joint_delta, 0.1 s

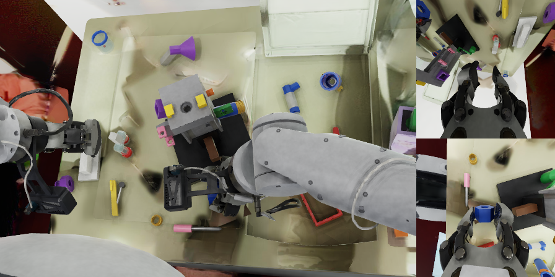R joints -31 -46 0 -107 -47 -28 38, 268 -13 60, -7 56 -82, 99 16 3, 43. L joints -51 -57 77 -131 108 -15 -8, 327 194 177, 29 -22 -93, 1 97 -23, 27. Camera 105 -205 847, 31 25 -92, 11 -97 -23

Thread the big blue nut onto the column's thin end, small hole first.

R491489493523485497485457 L500500500500500500500501
